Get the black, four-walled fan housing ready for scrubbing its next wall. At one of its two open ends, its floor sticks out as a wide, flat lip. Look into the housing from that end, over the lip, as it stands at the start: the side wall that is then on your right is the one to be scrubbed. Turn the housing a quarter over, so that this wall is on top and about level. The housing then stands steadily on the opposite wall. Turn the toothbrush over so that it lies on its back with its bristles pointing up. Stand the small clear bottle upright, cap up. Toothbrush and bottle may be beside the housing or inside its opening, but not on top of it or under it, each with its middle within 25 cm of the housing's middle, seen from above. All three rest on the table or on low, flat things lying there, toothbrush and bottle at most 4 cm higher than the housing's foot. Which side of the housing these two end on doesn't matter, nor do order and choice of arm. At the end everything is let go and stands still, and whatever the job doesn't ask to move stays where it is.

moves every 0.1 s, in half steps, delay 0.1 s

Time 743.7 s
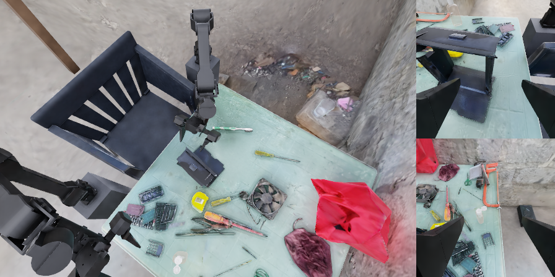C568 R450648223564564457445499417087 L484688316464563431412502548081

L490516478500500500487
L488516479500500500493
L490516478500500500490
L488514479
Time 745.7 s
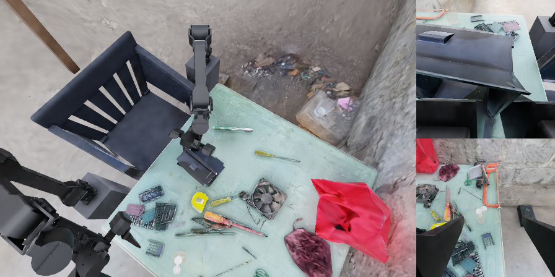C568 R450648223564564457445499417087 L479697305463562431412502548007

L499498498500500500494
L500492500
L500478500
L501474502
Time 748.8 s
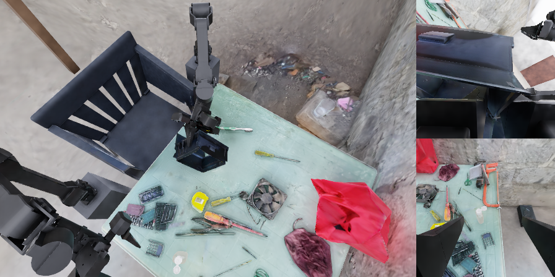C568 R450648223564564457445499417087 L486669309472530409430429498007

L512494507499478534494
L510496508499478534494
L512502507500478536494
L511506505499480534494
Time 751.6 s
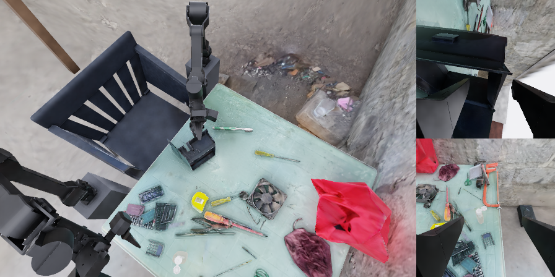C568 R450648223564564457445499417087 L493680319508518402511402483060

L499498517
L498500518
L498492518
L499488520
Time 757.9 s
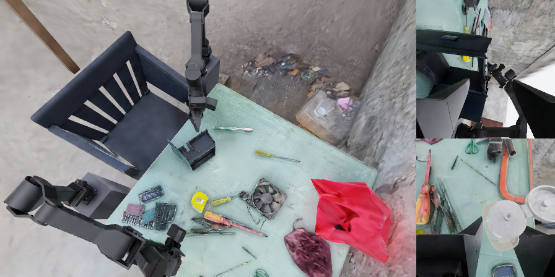C568 R479695218558577472456501410028 L492675328508518402511402483060

R504496731499410503490
R473500783499386503490
R445500756499394498490
R448502670501428497490
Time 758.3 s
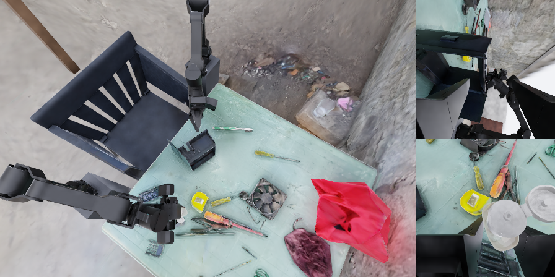C568 R475694268562577516524500403028 L492674328508518402511402483060

R475500570502470499490
R493498512
hold
hold
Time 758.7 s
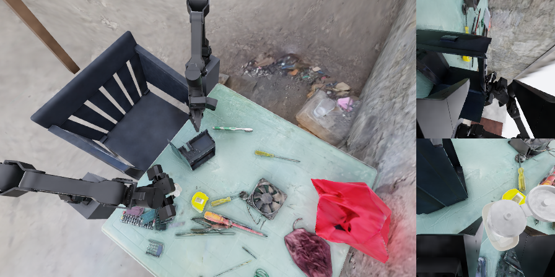C568 R472694276560576524536501407028 L492674328508518402511402483060

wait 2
R500512500
R500520500
R501526502
R501526502
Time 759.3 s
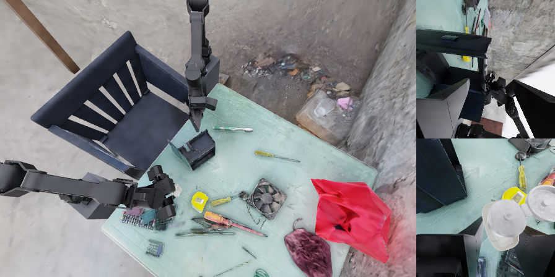C568 R472697276560576524536500407028 L492674328508518402511402483060

R500526500
R501524502
R501526502
R501526502
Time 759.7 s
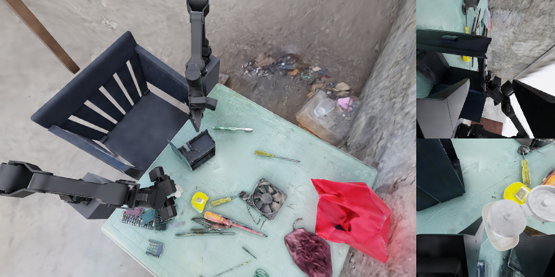C568 R472702276560576524536500407028 L492674328508518402511402483060

R499520503
R500514500
R500510500
R500508500
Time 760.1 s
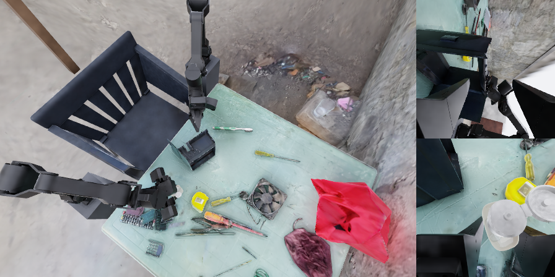C568 R472705276560576524536500407028 L492675328508518402511402483060

R501504502500498500529
R500500500500500500529
R501500502500500500527
R501500502500500500506
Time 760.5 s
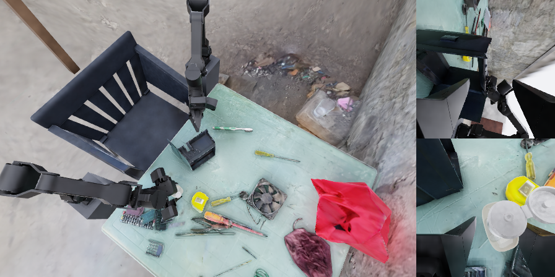C568 R472706276560576524537500407058 L492675328508518402511402483060

hold
hold
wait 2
R493492497
R487486494
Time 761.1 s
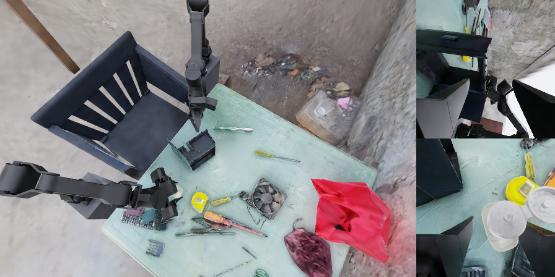C568 R472706276560576524536500407056 L492675328508518402511402483060

R484482494
R483484497
R483482497
R483482497
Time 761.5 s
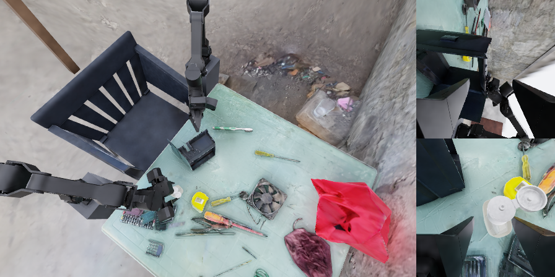C568 R469702275560576524536500407056 L492675328508518402511402483060

R486480493
R487480494
R485480496
R485480496
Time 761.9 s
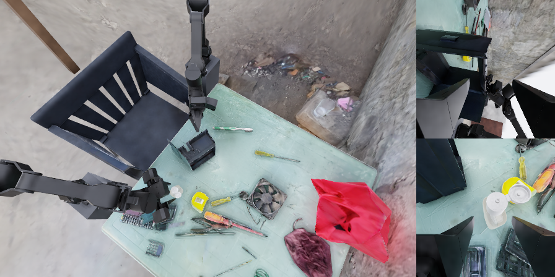C568 R466698274560576524536500407056 L492675328508518402511402483060

R492488498
R497496499
hold
hold
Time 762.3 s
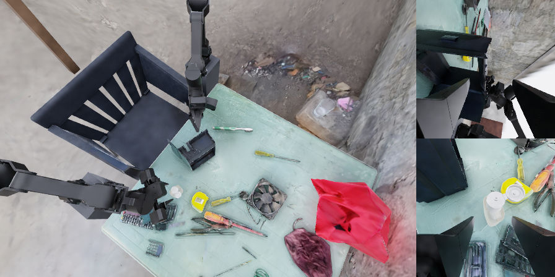C568 R465696273560576524536500407056 L492675328508518402511402483060

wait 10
L522514512507494500500
L582544551521476503500
L644586603538456503500
L673616654548444507500
L658622681550442510500
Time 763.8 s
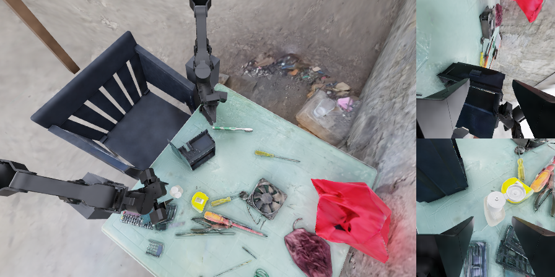C568 R465696273560576524536500407056 L516688347531538413519408466060

L617606674543448510500
L565570622529466507500
L526528553512486504500
L504506509
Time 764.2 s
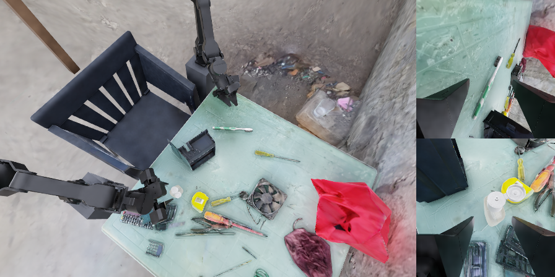C568 R465696273560576524536500407056 L532702372549556433534417455060

hold
hold
hold
hold
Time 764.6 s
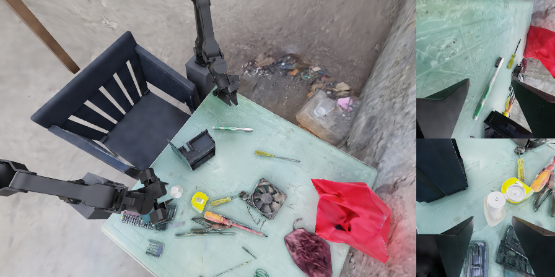C568 R465696273560576524536500407056 L532702372548557433534418455060

hold
L501500497
L502500492506502498500
L501500483513504498500
L500502476518506498500
L500504468524508496500
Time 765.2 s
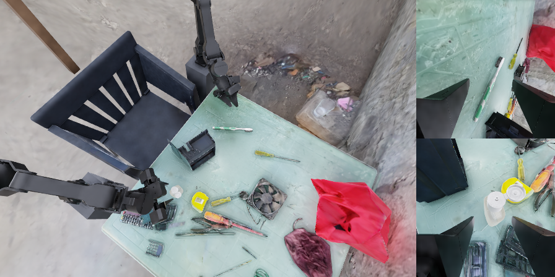C568 R465696273560576524536500407056 L532702370548560436533420449060

L499504462529510497500
L497506459534512497500
L497506459535512495500
L495506460540514495500
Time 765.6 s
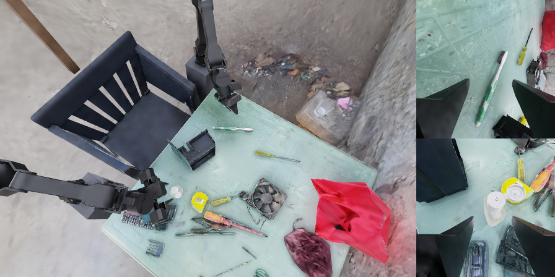C568 R465696273560576524536500407056 L532703361545573448526434430060

L492504460542516494500
L489504462543520495500
L488504467541520497500
L488504472541520497500
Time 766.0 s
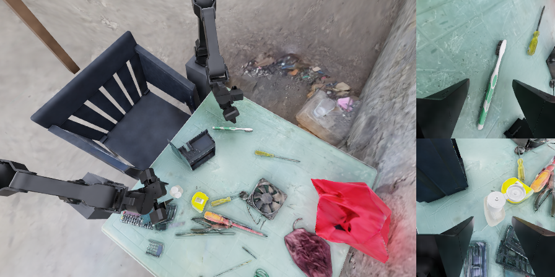C568 R465696273560576524536500407056 L530704354541584466514457411060

L486504476540518495500
L487502480538518496500
L484500484534518497500
L487500487529516497500
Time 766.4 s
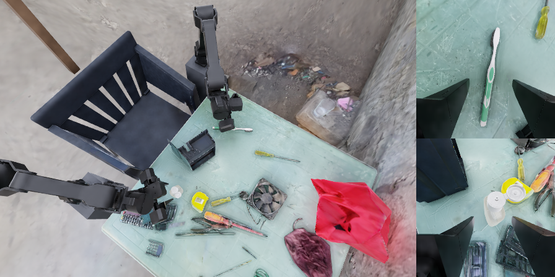C568 R465696273560576524536500407056 L528705349540590483501482402060

L489500491527514497500
L491500494523512499500
L493500497517510501500
L496500498510506501500
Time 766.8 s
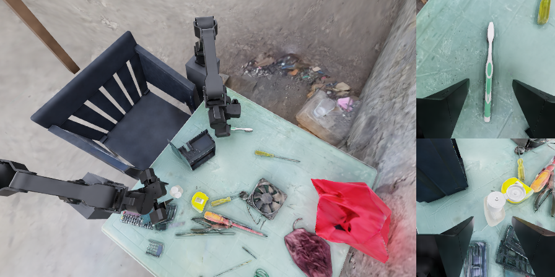C568 R465696273560576524536500407056 L526705348540591493493496400060

hold
hold
hold
hold
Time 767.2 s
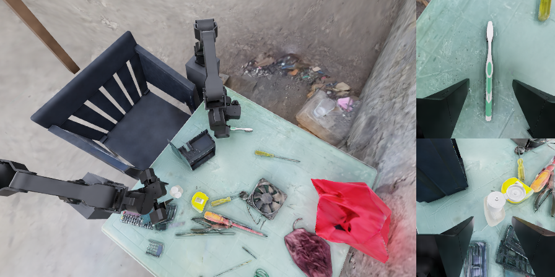C568 R465696273560576524536500407056 L526705348540591496491499400060

hold
L503508501500500500491
L507518500500498500491
L509524499500500500493
L509522499
L507522500
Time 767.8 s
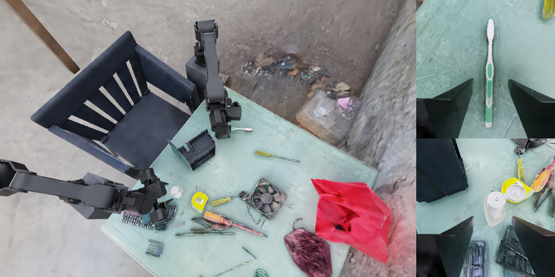C568 R465696273560576524536500407056 L527708348540591495491499400040

L508524497
L509524499
L509522499
L504514499
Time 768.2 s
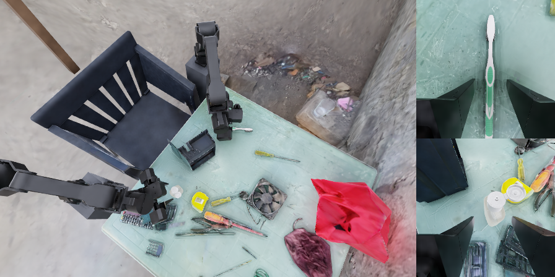C568 R465696273560576524536500407056 L529712348540591495491499400044

L504510499
L503510501
L502510499
L501506502
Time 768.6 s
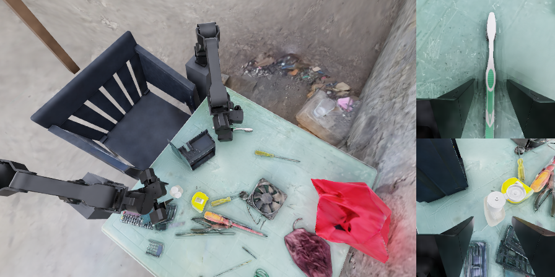C568 R465696273560576524536500407056 L530715348540591495491499400044

L501502502500500500460
L500502500502500499460
L499502498500500500471
L499500498500500500491
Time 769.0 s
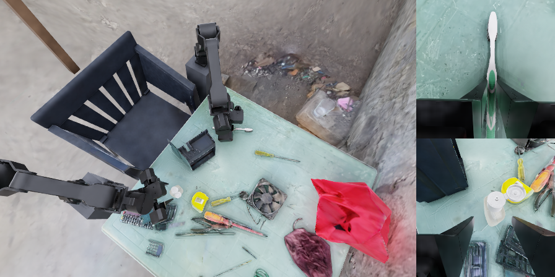C568 R465696273560576524536500407056 L530715348540591496491499400010

L501502502500500500492
L500500500500500500492
hold
L500490500
L498480501
L500474500
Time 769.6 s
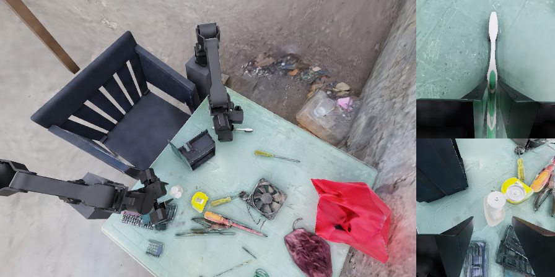C568 R465696273560576524536500407056 L530714348540591496491500400009

L500472500
L500474500
L500472500
L500484500
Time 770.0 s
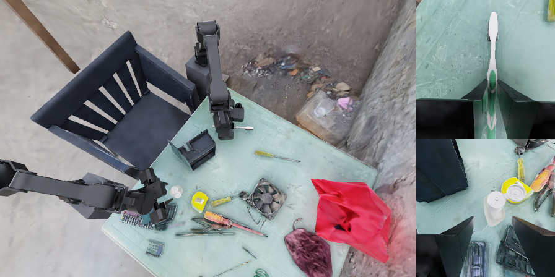C568 R465696273560576524536500407056 L530709348540591496491499400009

L500494500
hold
hold
L499496498495496503492
L495486496482488509492
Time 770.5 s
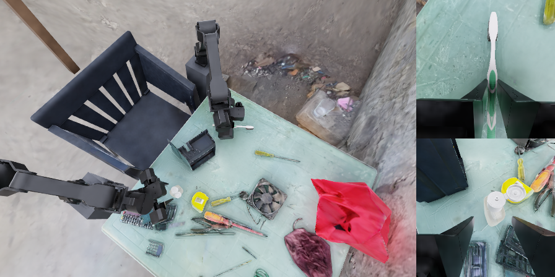C568 R465696273560576524536500407056 L530708348540592495491499400009

L489470495465478519492
L483456492447468528492
L477440491434462537492
L472428495428462543492
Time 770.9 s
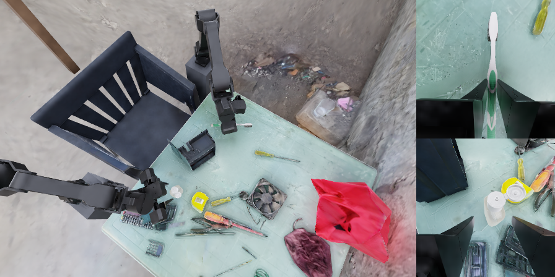C568 R465696273560576524536500407056 L527701346529593476511472405009

L468418502427466549492
L463412510428470551492
L463412517432478550492
L462418523440486547492
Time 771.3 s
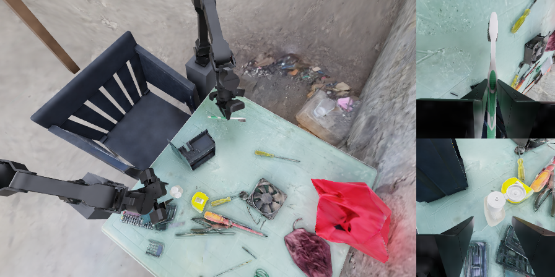C568 R465696273560576524536500407056 L520683347509574433551439440009

L465430526450492541492
L472450526465496531492
L482470517479500519492
L493488507490500507492
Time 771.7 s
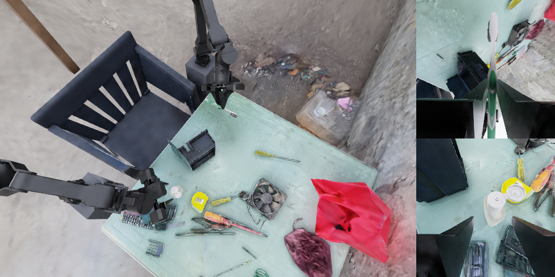C568 R465696273560576524536500407056 L515672351498554416567439459009

hold
hold
hold
hold
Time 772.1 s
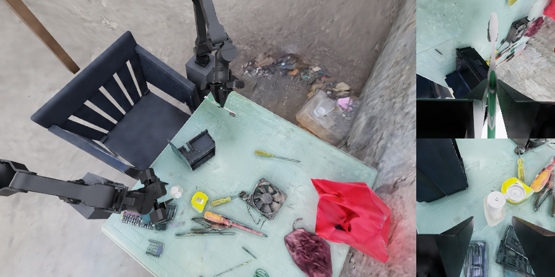C568 R465696273560576524536500407056 L514672352498553415567438460009

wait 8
R514460486495504489500
R534386461487512470500
R534358453484514462500
R515418473493508478500
R503480493498502494500
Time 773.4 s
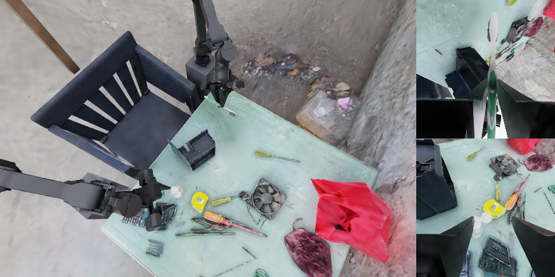C568 R470676267575565514528487405056 L514672352498553415567438460009

hold
hold
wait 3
R512494514498494497500
R545478549494478487500
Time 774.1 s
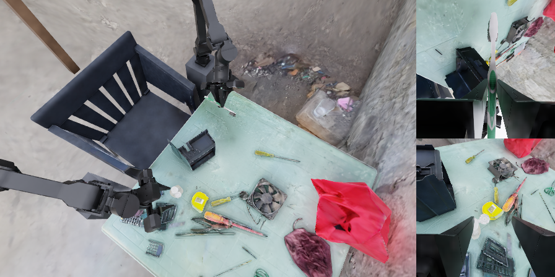C568 R470676267575565514529487405056 L514672352498553415567438460009

R585458597488458475500
R608444649482440462500
R607438695482430452500
R591438728483426446500
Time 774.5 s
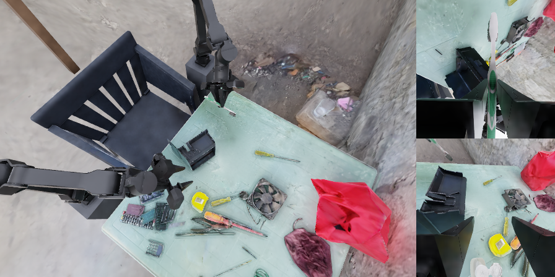C568 R490667295579549538557467424056 L514672352498553415567438460009

R562446740488430446500
R531456725491440451500
R504468685495452460500
R496482613498470475500
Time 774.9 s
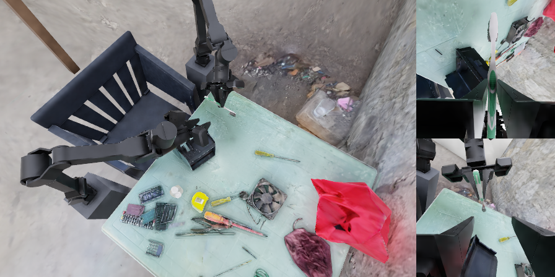C568 R498659340568528568568441456056 L514672352498553415567438460009

R498494544501488490500
R500498507
hold
hold
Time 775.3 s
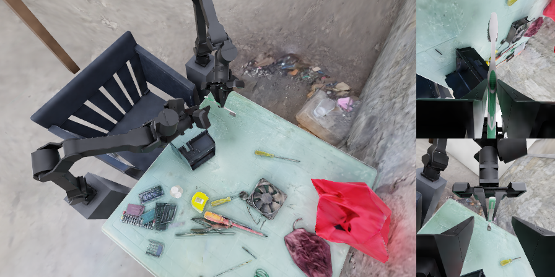C568 R498658345566525571567439459056 L514672352498553415567438460009

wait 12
R507502507499500498489
R514504514500500500489
R517506518
R517506518
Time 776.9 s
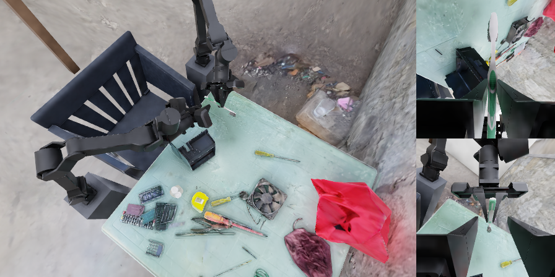C568 R500659348565524572567438459045 L514672352498553415567438460009

R518506519
R518504519
R509504511
R509504511
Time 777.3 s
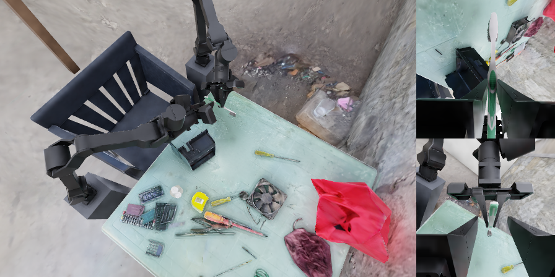C568 R503660351565524572568438459043 L514672352498553415567438460009

R512504511
R511502512
R508504509
R507504507
